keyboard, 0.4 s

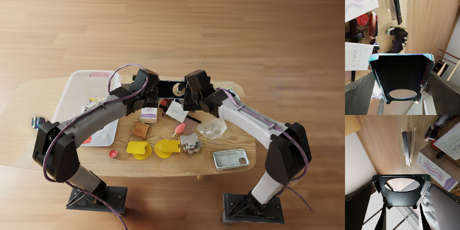R 50 656 541, -14 64 76, -4 76 -65, 87. L -68 657 546, 5 64 77, 3 -77 64, 77. Camera 865, 0 84 54, 100 0 0

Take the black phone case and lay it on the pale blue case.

R> a4 f2 w3 L> x11
